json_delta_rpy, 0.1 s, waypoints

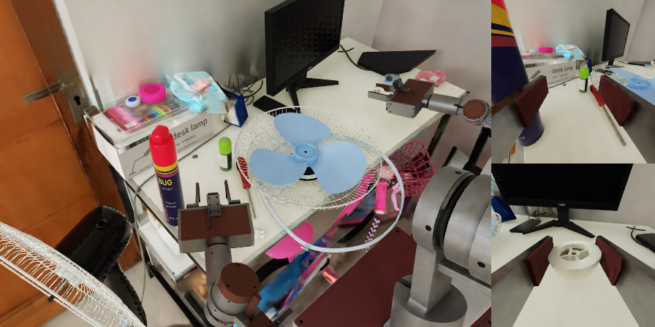R 528 -288 83, 96 15 -22, 17 -99 4, 47. L 496 410 145, 83 -55 -6, -55 -84 -1, 59. Camera 4 729 816, 53 -46 -71, -65 -76 0

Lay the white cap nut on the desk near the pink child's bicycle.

{"right": {"position": {"x": 9.2, "y": -33.3, "z": -22.5}, "rotation": {"roll": 0.1, "pitch": 0.0, "yaw": -0.4}, "grip": 0.02}, "left": {"position": {"x": -3.4, "y": 51.1, "z": 15.6}, "rotation": {"roll": -3.0, "pitch": -3.6, "yaw": 9.3}, "grip": 0.69}}
